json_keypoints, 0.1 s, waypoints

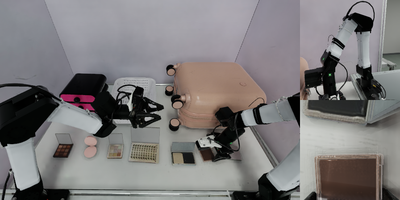R 210 -283 14, -6 34 -94, 99 17 0, 68. L 196 -27 303, -24 -94 24, -97 24 0, 42. Camera -166 0 682, 75 1 -67, 1 -100 0
{"right": {"points": [217.1, -323.9, 126.7, 166.5, -290.0, 14.3, 253.4, -275.4, 14.1]}, "left": {"points": [224.2, 86.5, 274.2, 165.8, -19.1, 302.7, 225.9, -34.1, 302.7]}}

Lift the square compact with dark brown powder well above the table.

{"right": {"points": [218.3, -321.0, 154.7, 173.2, -286.1, 42.3, 249.2, -273.5, 42.1]}, "left": {"points": [223.9, 85.7, 273.7, 165.8, -19.7, 302.8, 224.9, -34.5, 303.3]}}
